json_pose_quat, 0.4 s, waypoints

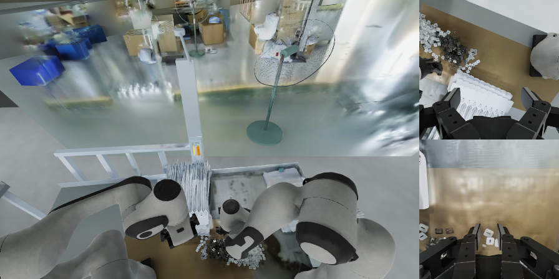R 228 -27 22, 0 0 -100, 10 -99 1, 25. L 128 168 314, -2 2 -100, -45 89 3, 85. Camera -113 26 1083, 70 5 -71, 4 -100 -3
{"right": {"position": [0.228, -0.027, 0.022], "rotation": [0.002, 0.999, 0.051, 0.002], "gripper": 0.025}, "left": {"position": [0.128, 0.168, 0.314], "rotation": [0.007, 0.231, -0.973, -0.012], "gripper": 0.085}}

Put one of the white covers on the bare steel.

{"right": {"position": [0.228, -0.027, 0.019], "gripper": 0.000}}
